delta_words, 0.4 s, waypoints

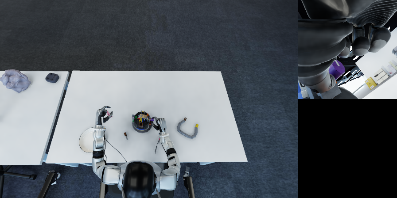R 44 1009 377, -92 6 38, 22 -73 65, 18, tips -41 77 128, -38 109 127, -32 75 77, -47 78 73, -57 81 60. L -217 844 376, 86 -3 52, -45 -52 73, 23, tips 14 78 131, 11 115 130, 14 81 76, 29 84 75, 42 84 66. Camera 1121, 2 88 48, 100 -2 0

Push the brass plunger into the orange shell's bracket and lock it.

R left 5 away 1 tipaway 0 close 18t500500500i500500500m500500500 L right 0 open 4t500500500i500499500l500500500
